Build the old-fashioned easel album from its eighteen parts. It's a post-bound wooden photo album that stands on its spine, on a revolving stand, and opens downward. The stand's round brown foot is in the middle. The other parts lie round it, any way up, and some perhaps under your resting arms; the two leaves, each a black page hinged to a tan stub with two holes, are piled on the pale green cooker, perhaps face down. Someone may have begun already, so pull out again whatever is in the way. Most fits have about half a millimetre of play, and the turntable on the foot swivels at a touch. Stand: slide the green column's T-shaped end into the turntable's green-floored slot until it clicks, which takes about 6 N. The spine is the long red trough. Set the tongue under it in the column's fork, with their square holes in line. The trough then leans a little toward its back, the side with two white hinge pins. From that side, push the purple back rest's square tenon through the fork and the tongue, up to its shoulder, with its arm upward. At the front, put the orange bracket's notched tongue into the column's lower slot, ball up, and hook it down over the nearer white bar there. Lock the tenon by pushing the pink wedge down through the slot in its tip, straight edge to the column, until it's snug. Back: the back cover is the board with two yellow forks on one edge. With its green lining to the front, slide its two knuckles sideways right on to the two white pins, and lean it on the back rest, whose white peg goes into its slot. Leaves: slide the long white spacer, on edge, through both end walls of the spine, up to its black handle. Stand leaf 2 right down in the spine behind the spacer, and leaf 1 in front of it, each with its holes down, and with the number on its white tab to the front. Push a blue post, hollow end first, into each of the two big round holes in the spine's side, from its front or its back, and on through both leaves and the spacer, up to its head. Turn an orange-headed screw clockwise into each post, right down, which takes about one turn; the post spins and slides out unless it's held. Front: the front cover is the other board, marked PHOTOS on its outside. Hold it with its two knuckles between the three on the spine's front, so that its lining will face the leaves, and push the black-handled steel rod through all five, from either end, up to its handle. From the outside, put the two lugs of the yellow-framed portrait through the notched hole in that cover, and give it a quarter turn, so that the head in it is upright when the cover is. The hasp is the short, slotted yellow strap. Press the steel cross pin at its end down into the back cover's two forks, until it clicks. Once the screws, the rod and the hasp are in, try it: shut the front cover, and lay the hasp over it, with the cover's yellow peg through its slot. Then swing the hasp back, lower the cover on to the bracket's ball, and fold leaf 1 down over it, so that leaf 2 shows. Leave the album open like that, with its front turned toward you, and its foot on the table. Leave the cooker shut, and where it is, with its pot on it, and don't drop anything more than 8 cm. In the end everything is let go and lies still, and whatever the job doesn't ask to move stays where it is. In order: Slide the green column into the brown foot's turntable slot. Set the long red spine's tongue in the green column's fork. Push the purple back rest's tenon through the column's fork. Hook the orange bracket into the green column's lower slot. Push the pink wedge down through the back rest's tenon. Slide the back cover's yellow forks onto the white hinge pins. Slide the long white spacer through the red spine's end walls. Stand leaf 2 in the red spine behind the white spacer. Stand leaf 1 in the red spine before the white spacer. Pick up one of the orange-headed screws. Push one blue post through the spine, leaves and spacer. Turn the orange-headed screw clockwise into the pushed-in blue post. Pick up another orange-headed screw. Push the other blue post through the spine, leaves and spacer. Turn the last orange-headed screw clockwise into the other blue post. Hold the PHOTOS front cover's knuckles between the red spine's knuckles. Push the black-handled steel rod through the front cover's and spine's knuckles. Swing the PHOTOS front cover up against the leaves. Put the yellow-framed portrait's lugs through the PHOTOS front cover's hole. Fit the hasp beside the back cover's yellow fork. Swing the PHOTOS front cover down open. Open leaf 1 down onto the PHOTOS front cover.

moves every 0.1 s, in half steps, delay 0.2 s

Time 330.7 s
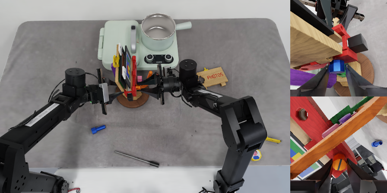C565 R493680344401512499509569428023 L479683342582543538508556418024

R498504501378514498490
R498504501378514498490
R500504500422510500490
R499504498464504500490
R499504498488502501490
